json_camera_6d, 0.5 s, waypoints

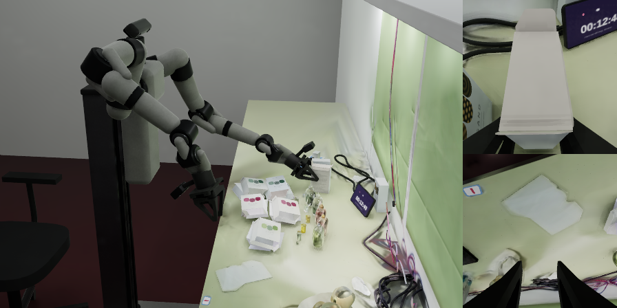R -42 170 1484, 31 93 21, 37 -32 87, 32. L 334 89 2080, 83 55 -11, -33 32 -89, 36. Camera 857, 0 -94 -34
{"right": {"position": [-0.042, 0.170, 1.484], "rotation": [-0.877, 0.193, 0.439, 0.366, -0.322, 0.873], "gripper": 0.032}, "left": {"position": [0.334, 0.089, 2.080], "rotation": [0.450, -0.772, -0.449, -0.331, 0.323, -0.887], "gripper": 0.036}}

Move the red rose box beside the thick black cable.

{"right": {"position": [-0.042, 0.170, 1.484], "rotation": [-0.877, 0.193, 0.440, 0.367, -0.321, 0.873], "gripper": 0.031}, "left": {"position": [0.334, 0.089, 2.078], "rotation": [0.445, -0.775, -0.448, -0.333, 0.321, -0.886], "gripper": 0.034}}
